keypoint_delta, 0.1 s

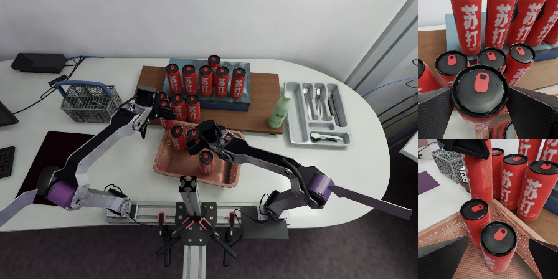R -48 765 428, -49 64 60, 78 0 63, 74. L -180 716 527, 22 68 70, 96 0 -29, 55. Camera 940, 0 88 47, 100 0 0

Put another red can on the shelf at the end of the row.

R500500500496501497503501503 L500491500462494517541494493
